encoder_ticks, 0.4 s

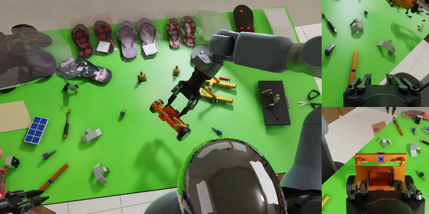R joints -133 -62 71 77 68 22 -61, 439 -30 164, -35 61 -71, 86 50 0, 54. L joints 7 11 69 -83 -68 -11 65, 249 455 87, 26 -71 -65, -73 -58 35, 34. Camera -38 104 1206, 43 -8 -90, -18 -98 0
529,1343,2860,2921,2819,2301,1358,54,2129,2178,2838,1104,1278,1919,2793,34

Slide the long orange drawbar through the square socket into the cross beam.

529,1343,2860,2921,2819,2301,1358,13,2135,2193,2873,1161,1292,1803,2774,33
